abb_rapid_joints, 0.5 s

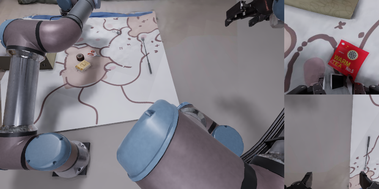R joints 44 -125 110 -94 -69 -41, 379 -366 421, 47 2 -88, 0 100 2, 88. L joints 86 -25 35 -94 -81 64, 861 413 26, -7 16 -98, 93 37 0, 46. Camera -103 20 741, 51 -6 -86, -5 -100 4
T_ROB_R: MoveAbsJ [44.3,-125.4,110.3,-94.0,-69.4,-41.3], vmax, fine, tool0;
T_ROB_R: g_MoveTo 87.5;
T_ROB_L: MoveAbsJ [85.7,-25.4,34.6,-94.4,-80.5,63.9], vmax, fine, tool0;
T_ROB_L: g_MoveTo 45.7;

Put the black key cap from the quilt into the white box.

T_ROB_R: g_MoveTo 87.6;
T_ROB_L: MoveAbsJ [85.7,-25.4,34.9,-94.7,-80.5,64.0], vmax, fine, tool0;
T_ROB_L: g_MoveTo 5.9;
